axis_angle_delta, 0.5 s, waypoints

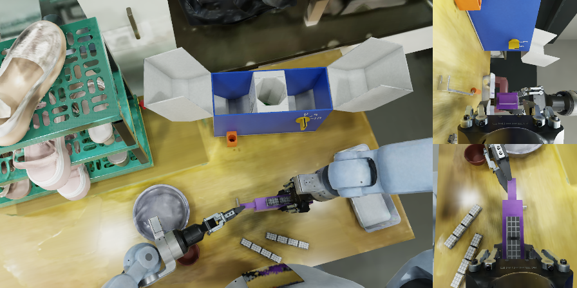R 251 -132 113, 1 39 -92, 99 -12 -4, 32. L 260 -20 127, 22 -97 -9, 2 -9 100, 57. Camera 170 71 1178, 26 -7 -96, -26 -97 0

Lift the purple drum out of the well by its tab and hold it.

right position: 0.0 0.0 0.0; gripper: 0.0
left position: 0.4 -2.3 -0.1; rotation: -0.74 0.56 -0.38 0.2; gripper: 5.6
